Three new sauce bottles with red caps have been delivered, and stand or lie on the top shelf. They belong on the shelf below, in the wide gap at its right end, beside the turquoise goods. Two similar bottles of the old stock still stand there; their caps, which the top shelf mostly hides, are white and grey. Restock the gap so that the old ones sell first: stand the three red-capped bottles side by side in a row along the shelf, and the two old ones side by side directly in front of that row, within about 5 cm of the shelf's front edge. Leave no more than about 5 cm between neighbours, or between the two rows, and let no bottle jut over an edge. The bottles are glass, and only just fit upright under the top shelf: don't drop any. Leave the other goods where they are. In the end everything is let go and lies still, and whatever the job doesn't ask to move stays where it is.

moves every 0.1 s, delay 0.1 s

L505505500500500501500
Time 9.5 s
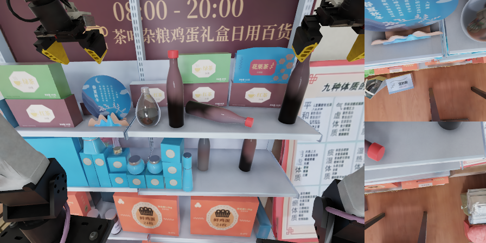C528 R580521346506589546599501486094 L433521364506589545599500487094

L511510500500500502500
L523521501500500505500
L531526501502499507500
L537531503505498509500
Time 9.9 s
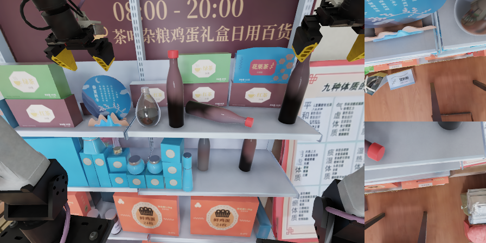C528 R580521346506589546599501486094 L441529363505591540598503481094

L537533505508496509500
L537535508511493510500
L538536510513492510500
L540536511516491509500
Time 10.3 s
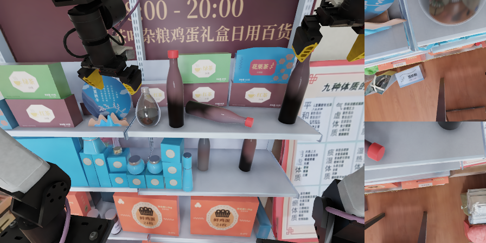C528 R580521346506589546599501486094 L457544360496591541596515475094

L541538512517491508500
L543542512519490508500
L545543511520490507500
L546543510522490505500
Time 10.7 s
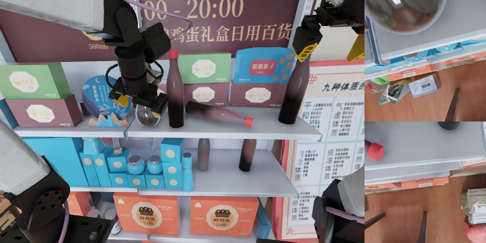C528 R580521346506589546599501486094 L472560359486585550593529477094

L546542511524491503500
L545542510526491501500
L545542509527492500500
L545541509528492498500
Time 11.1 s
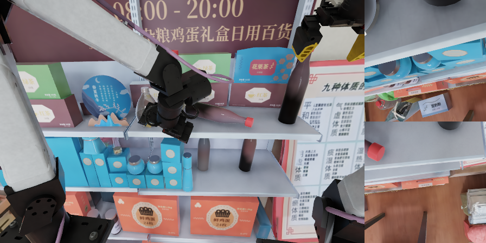C528 R580521346506589546599501486094 L488578359479574564590539483094

L545540509528493496500
L544539511529493493500
L547535513529493490500
L550532516530494487500
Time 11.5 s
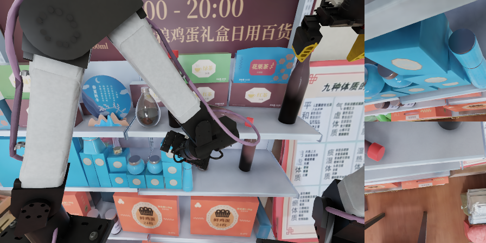C528 R580521346506589546599501486094 L501597359477560577590543493094

L550532516530494485500
L546533517529494485500
L544535517527493484500
L538534524524492483500
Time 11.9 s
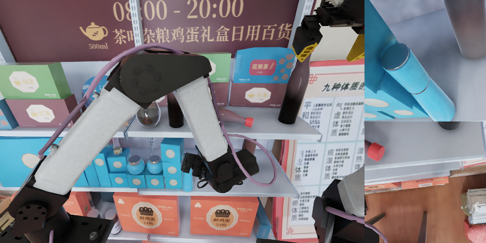C528 R580521346506589546599501486094 L517614363481543588594533505094

L534533529522491483500
L521528535518490485500
L510525539515490487500
L498516536511490490500
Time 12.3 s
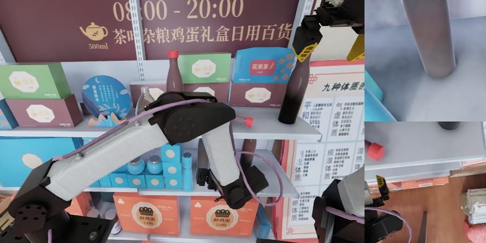C528 R580521346506589546599501486094 L528627372481532593598515514094

L493511530509491494500
L494504517506494497500
L496501508505497500500
L496500503504498502500
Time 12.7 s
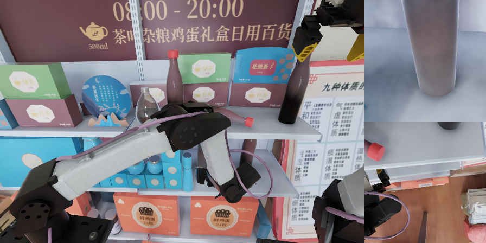C528 R580521346506589546599501486094 L527630379478529593598507521094

L495500501503498503500
L493502500503498503500
L493502500503498503500
L493503500502498503500
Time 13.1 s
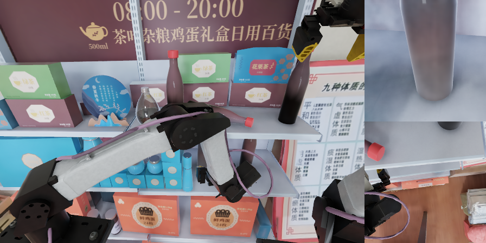C528 R580521346506589546599501486094 L527629380478527594597507521094

L495502500501498503500
L498500500
hold
hold
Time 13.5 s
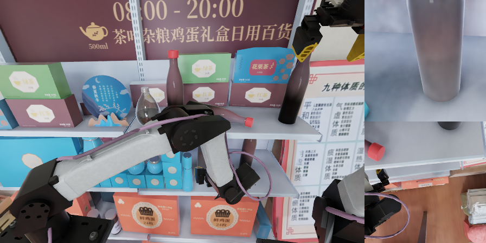C528 R580521346506589546599501486094 L526630380476526594597509523094

hold
hold
hold
hold
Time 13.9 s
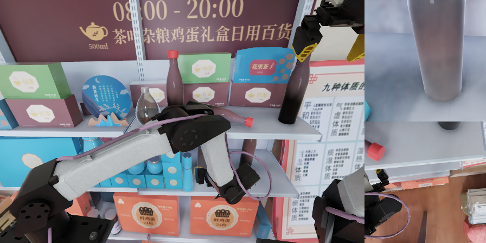C528 R580521346506589546599501486094 L525630380475526593597510523094

L500500504501499500500
L500501509502497501500
L503501520503494501500
L502503530504491502500
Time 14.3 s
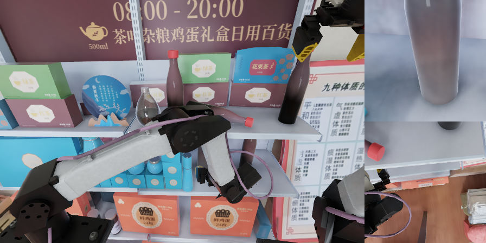C528 R580521346506589546599501486094 L528629381474524594597508525094

L498502543504490500500
L494502550504490500500
L489502550503493500500
L487501547502497501500
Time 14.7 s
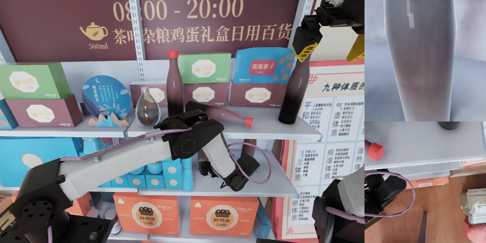C528 R580521346506589546599501486094 L528630397465520591593502536094

L487502538
L491501532499502501500
L496501525499502499500
L498501521
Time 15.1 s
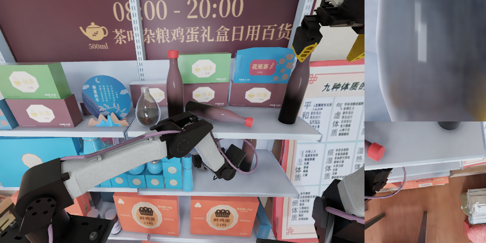C528 R580521346506589546599501486094 L521630407460518590592505540094

L502501514499503498500
L503503508499503499500
L504504504499503499500
L505504503499503499500
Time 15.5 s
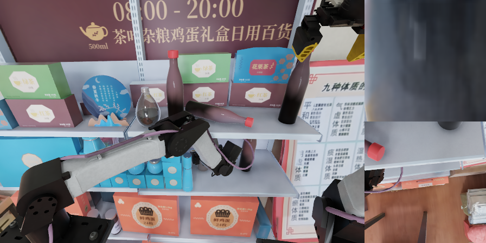C528 R580521346506589546599501486094 L520630410460518590591504540094

L505503503499503498500
L505503503499503498500
L504502502499503499500
L503501502
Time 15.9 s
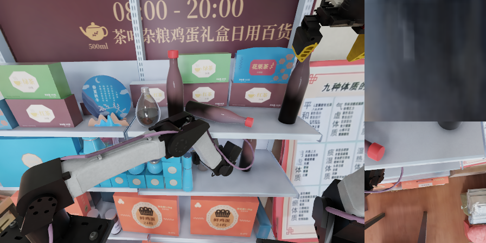C528 R580521346506589546599501486094 L521631410462519590592504539094

L501501501
hold
hold
L498501500
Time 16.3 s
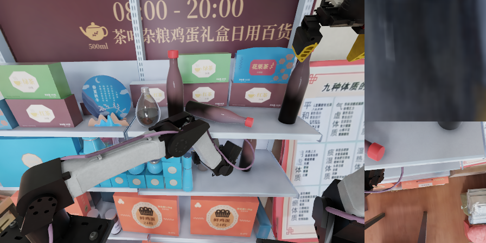C528 R580521346506589546599501486094 L522630411463520591593503537094

L498501500
L498501500
L498501499
hold
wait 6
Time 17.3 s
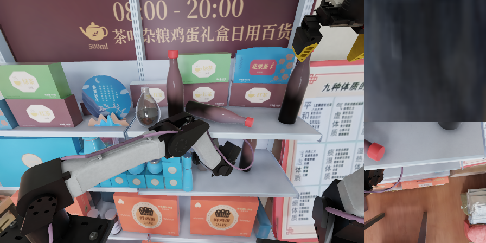C528 R580521346506589546599501486094 L521631411463520591593504537094

hold
L501499500500500499460
L501499500500500499460
L500499500500500500460
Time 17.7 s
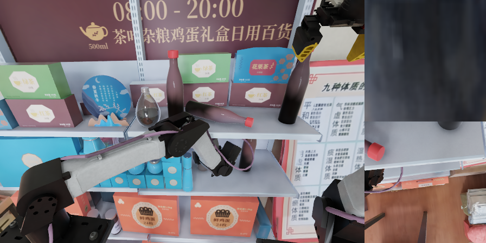C528 R580521346506589546599501486094 L521631411463520591593504537060

L500499500500499500460
L500499500500499500460
L500499500500499500460
L503487503503499497490
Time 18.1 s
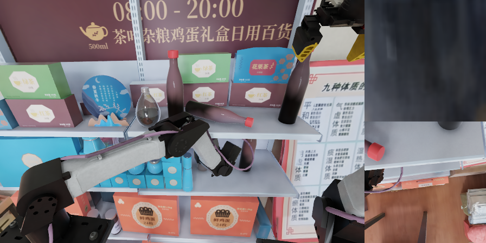C528 R580521346506589546599501486094 L521631411463520591593503537060

L507474506506498494490
L510462508509497491490
L512450510512496488490
L518451507512498488490
L524451505512501488490
L537450500512505488490
L549449495512510487490
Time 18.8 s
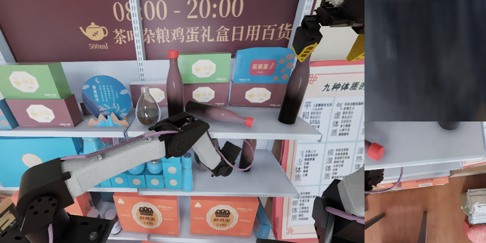C528 R580521346506589546599501486094 L522631410464520591593504536060

L563447489512516486490
L570446486513519484490
L571444485513521484490
L568443487513521483490
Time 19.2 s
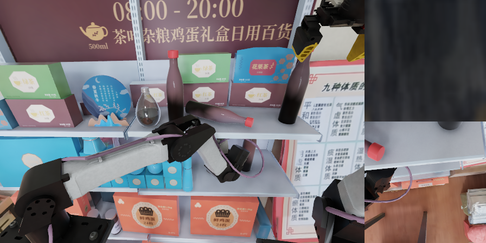C528 R580521346506589546599501486094 L537630404483521596599503517060

L565442489513521483490
L563442488514522482490
L563440487514523482490
L565438486514525481490
